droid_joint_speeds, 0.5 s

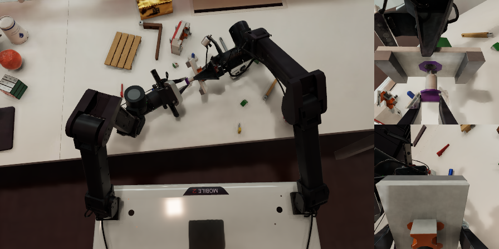R joints 19 137 114 -55 -67 -25, 411 8 108, -24 89 -38, 64 -14 -75, 68. L joints -19 117 38 76 39 38, 393 58 88, 54 -84 -7, -73 -42 -54, 21. Camera -36 55 902, 33 0 -95, -3 -100 -1

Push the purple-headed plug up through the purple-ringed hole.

[0.00, 0.00, 0.00, 0.00, 0.00, 0.00, 0.69, -0.04, -0.01, 0.05, -0.05, -0.05, 0.00, 1.00]
